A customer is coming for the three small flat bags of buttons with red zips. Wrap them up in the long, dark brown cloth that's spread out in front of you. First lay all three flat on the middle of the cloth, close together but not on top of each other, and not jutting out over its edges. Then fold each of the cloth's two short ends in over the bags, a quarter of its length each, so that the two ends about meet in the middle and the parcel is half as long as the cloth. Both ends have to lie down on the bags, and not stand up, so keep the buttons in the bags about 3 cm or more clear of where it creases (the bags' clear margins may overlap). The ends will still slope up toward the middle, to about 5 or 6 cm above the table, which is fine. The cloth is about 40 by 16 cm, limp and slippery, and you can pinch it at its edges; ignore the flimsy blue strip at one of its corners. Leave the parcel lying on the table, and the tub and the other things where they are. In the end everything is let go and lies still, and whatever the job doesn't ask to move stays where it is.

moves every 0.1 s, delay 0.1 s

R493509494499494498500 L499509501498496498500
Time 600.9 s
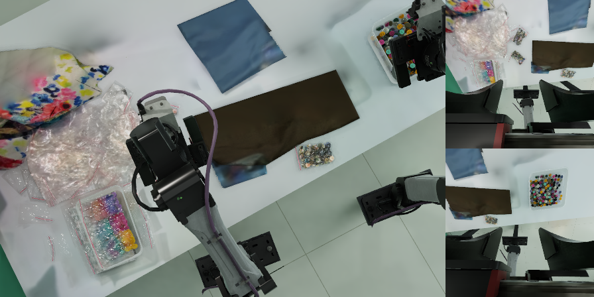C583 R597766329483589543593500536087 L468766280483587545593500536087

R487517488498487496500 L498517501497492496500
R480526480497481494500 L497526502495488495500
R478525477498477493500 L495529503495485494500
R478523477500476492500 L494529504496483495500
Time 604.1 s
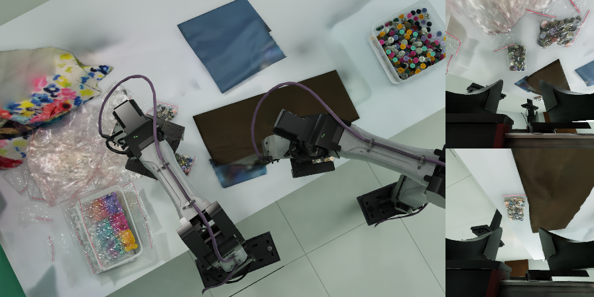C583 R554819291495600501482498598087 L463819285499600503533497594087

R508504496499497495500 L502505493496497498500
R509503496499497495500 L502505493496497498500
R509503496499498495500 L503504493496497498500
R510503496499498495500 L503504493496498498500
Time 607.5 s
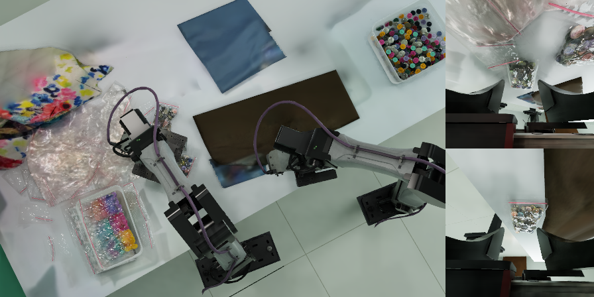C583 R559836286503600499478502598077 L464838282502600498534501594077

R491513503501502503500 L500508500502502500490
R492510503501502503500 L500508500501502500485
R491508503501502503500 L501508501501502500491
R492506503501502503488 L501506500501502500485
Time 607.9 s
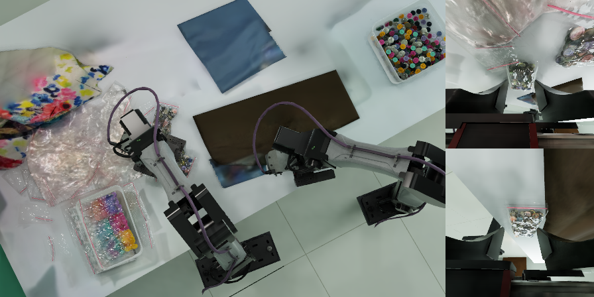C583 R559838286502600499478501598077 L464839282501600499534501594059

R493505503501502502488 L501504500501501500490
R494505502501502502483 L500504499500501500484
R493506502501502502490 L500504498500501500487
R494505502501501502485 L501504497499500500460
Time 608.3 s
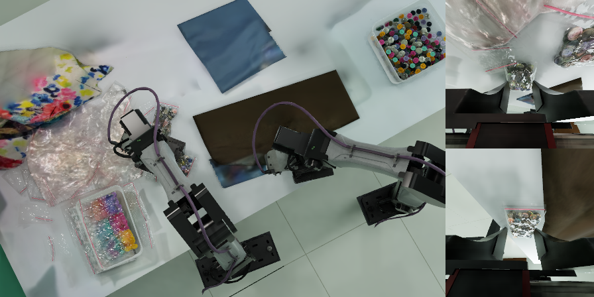C583 R558839286502600500478501598062 L464840282502600500535499594050

R496503501500501501490 L501503497499500500460
R497502501500501501484 L501490497499501500460
R498503500500501501486 L501478497
R498502500500500501460 L507467501499502501490
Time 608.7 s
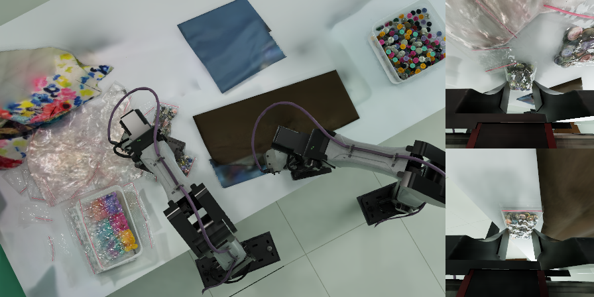C583 R557839287501600500479500598050 L464840282502600500536499593049

R498502500500500501460 L513457504500504501490
R498489500500500500460 L522458510501509501490
R499477500 L532462514501514501490
R498464500 L538471514501516501490
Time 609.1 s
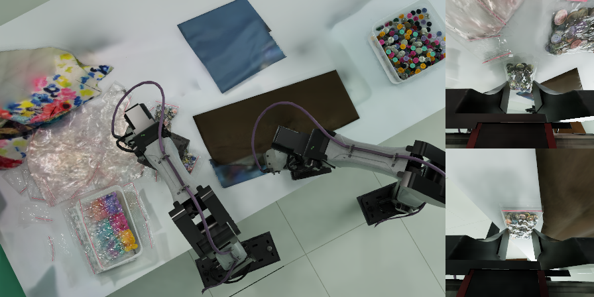C583 R557839287501600501480500598050 L468834284502600499541500591049

R499452500 L539477514500516501490
R501459499 L538479514501516501490
R505468497 L536479515502515501490
R508479496 L535479516502515501490
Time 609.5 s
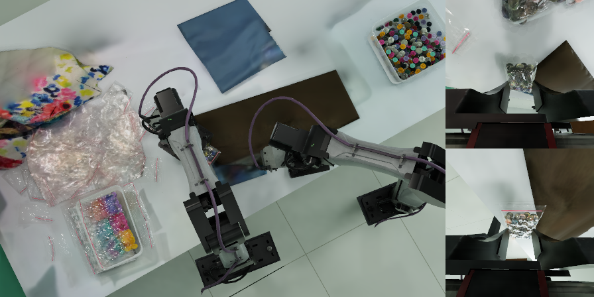C583 R555832288499600501480499598050 L481833289503600497558501581049

R507483497 L535480517502515501490
R504484498 L536481517502516501490
R502484498 L537484516501516501490
R501485499 L537487515499516500490
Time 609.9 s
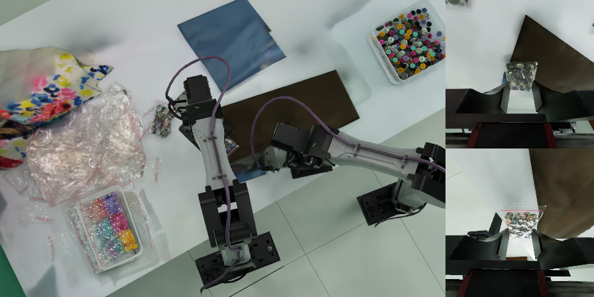C583 R557831287502600500480500598050 L493831295501600500572499570049

R501489499 L536490515498516500490
R501495499 L536491514498516500490
R502500499 L537491513498516500490
L535490512498515500490
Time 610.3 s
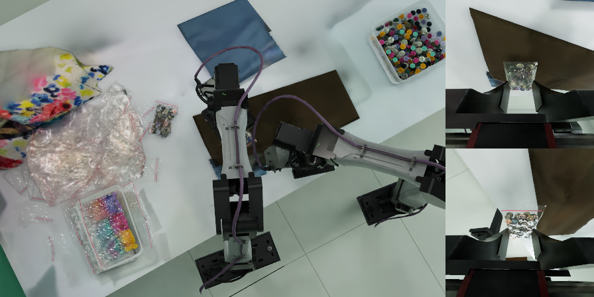C583 R557827287500600501480499598050 L505831301501600500583499555049

L530490510498513500490
L524490507498510501490
L514489503498506501490
L512489502498505501490
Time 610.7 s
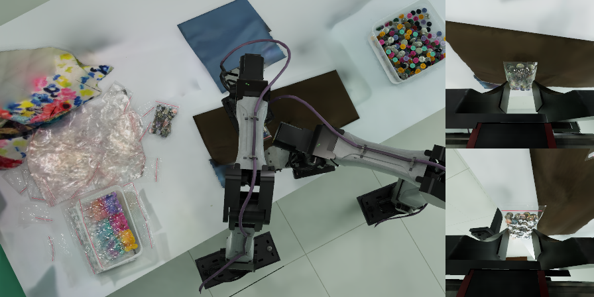C583 R557827287501600501480500598050 L514831305501600501590499544049

L510490502498505501490
L511490502498505501490
L511491502498505501490
L510490501498505501490
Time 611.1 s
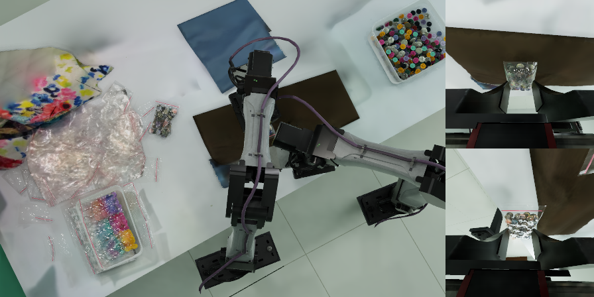C583 R557827287501600501480500598050 L518831307501600500592499539049

L509490501498505501490
L509490501498504501490
L508491501498504501490
L505491499498503501490
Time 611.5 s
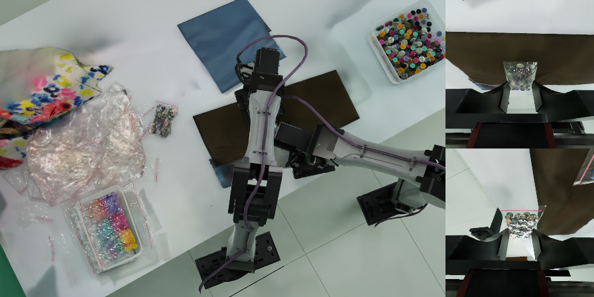C583 R557827287501600501480500598050 L521830308501600500594499535049

L502491498
L501490497
L501490498
L501490498
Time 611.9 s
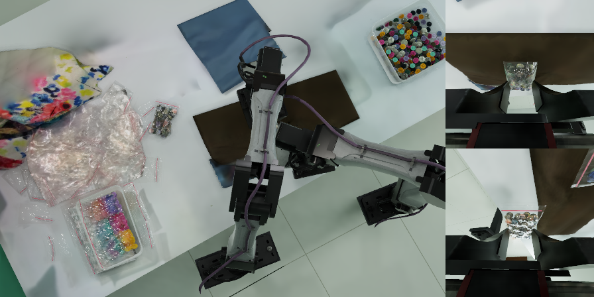C583 R557827287501600501480500598050 L522830308501600500595499533049

L501492498
L500496497
L500498497
hold
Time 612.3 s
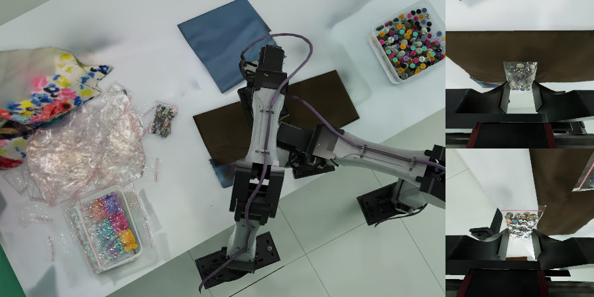C583 R557827287501600501480500598050 L522828308501600499595500532049

hold
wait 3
L500509501
L499517501
L499523501
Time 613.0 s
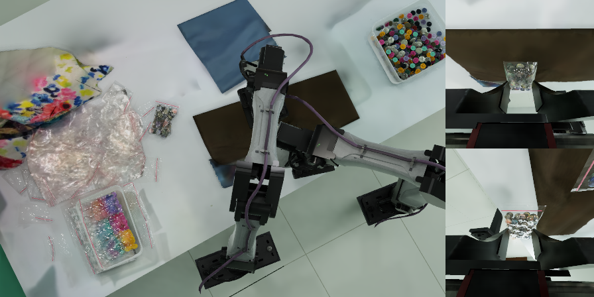C583 R557827287500600501480499598050 L522828307500600498595500532049

L499528501
L499526502
L500523503
L500518504503499499490
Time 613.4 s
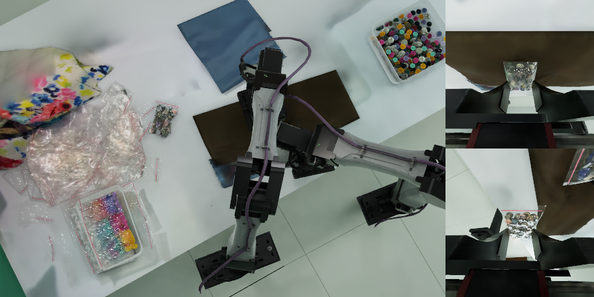C583 R557827287500600501480499598050 L522834307500600496595501532049

L500515503
L500513502
L499511502
L499510501501499499514
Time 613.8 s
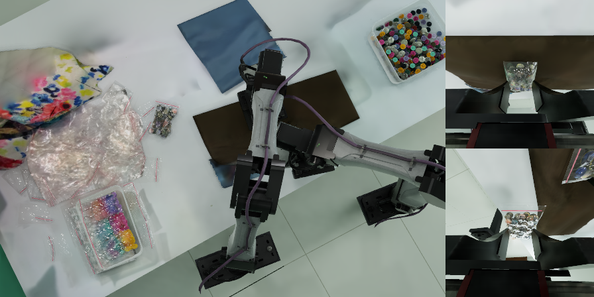C583 R557827287500600501480499598050 L522835307500600497595501532049

L499509501501499499508
L499495500501499499507
L499482500
L492471500501502500500
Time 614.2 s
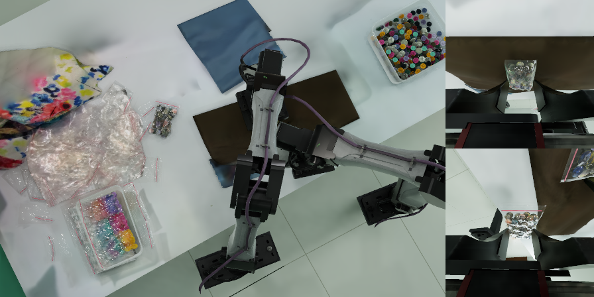C583 R557827287500600501480499598050 L522836308500600498595500532057

L484462501501503499500
L471466501501507499504
L459473498501509499500
L453478496501511500507
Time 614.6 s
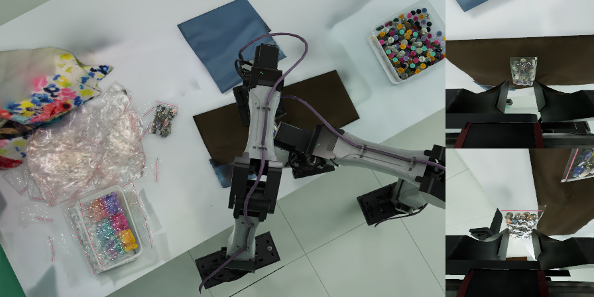C583 R557827287500600501480499598050 L518831309500600498596500528059

L454479497501513499500
R493500510500499500490 L455479499502515499506
R486500519499497500490 L456479501503515499500
R478498530500495501490 L455481501503515499505
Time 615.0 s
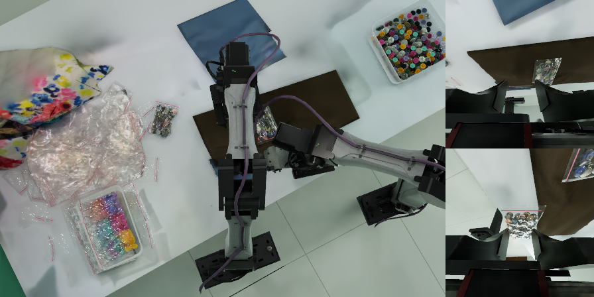C583 R557828287502600500479500598050 L503829309501600496598500519066

R472494537501494503490 L455483499502515500500
R472492539501493503490 L455485499502516500505
R474493538501493502490 L455487499501516500500
R477494537500492501490 L455490499500516500506
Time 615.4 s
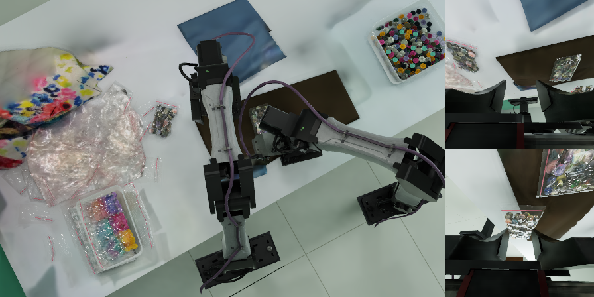C583 R548829297501600500475500597050 L489826310501600499600499507072

R480494536499492500490 L454492499499515500500
R489493525499494499490 L455496497498515499506
R497493513499496499490 L455496496498515499500
R504493504499497498490 L458496496498515499506
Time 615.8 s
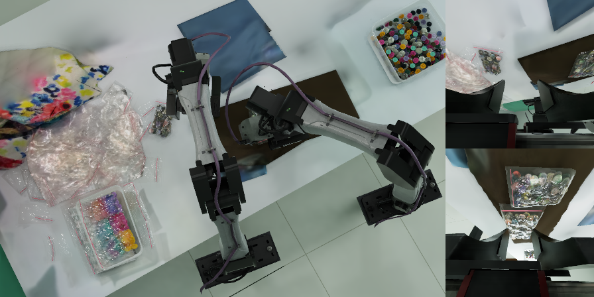C583 R541829307499600502470498595050 L474824311500600500600500495079

R505492502 L464495497498513499500
R504493502 L471496497498512499500
R503493502 L482497495498509499500
R502493503 L485497495498507499500
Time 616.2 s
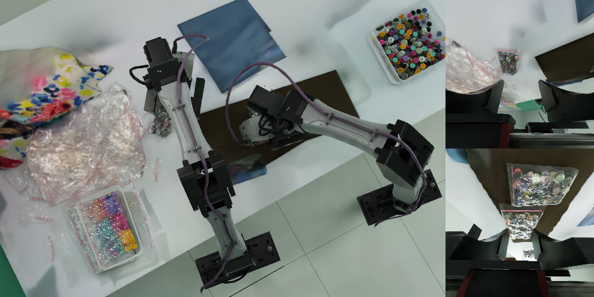C583 R542829307500600501468499595050 L463823312500600501599500485083

R501495503 L486497495498506499500
R501497502 L485497497499505499500
L486498496498504499500
L487498496498503499500
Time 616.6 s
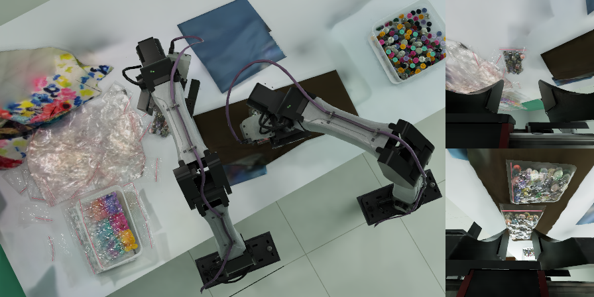C583 R542828308501600500468500595050 L459823312500600500598500478083

L489498496498503499500
L489498495498503499500
L489498495
L491498495
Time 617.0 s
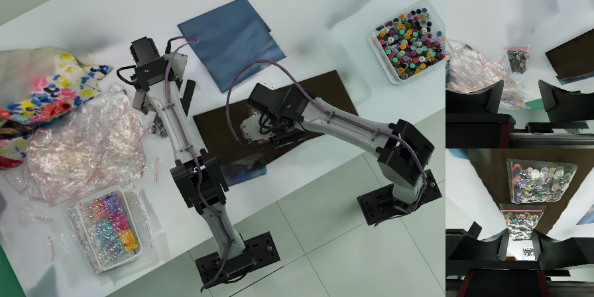C583 R542828308501600500467500595050 L456823312501600500597499475083

L494498495
L497499495
L498498496
L497499496
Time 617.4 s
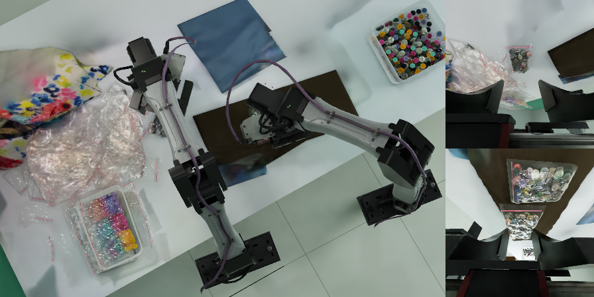C583 R542828308501600500467500595050 L455822312501600499597499474083

L497499496
L498499497
L498499497
hold
